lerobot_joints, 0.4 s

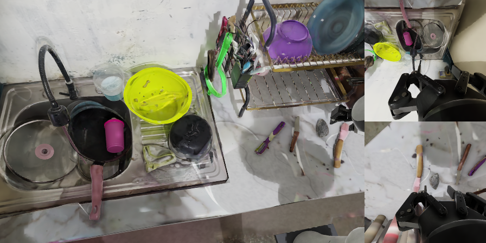R joints -22 -4 -9 -158 -3 164 0, 373 -598 105, 14 -7 -99, 50 87 1, 63. L joints 1 -64 9 -161 2 127 5, 350 434 400, 49 -3 -87, 1 100 -3, 87. Camera 127 58 794, 43 -14 -89, -17 -98 7
{"right_j1.pos": -22.1, "right_j2.pos": -3.7, "right_j3.pos": -8.6, "right_j4.pos": -158.3, "right_j5.pos": -2.6, "right_j6.pos": 164.1, "right_j7.pos": 0.4, "right_grip.pos": 71, "left_j1.pos": 1.4, "left_j2.pos": -63.7, "left_j3.pos": 8.5, "left_j4.pos": -161.2, "left_j5.pos": 2.1, "left_j6.pos": 127.0, "left_j7.pos": 5.3, "left_grip.pos": 100}

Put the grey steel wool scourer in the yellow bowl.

{"right_j1.pos": -21.6, "right_j2.pos": -3.0, "right_j3.pos": -8.7, "right_j4.pos": -157.9, "right_j5.pos": -3.1, "right_j6.pos": 164.4, "right_j7.pos": 1.8, "right_grip.pos": 72, "left_j1.pos": 1.4, "left_j2.pos": -63.7, "left_j3.pos": 8.5, "left_j4.pos": -161.2, "left_j5.pos": 2.1, "left_j6.pos": 127.0, "left_j7.pos": 5.3, "left_grip.pos": 100}
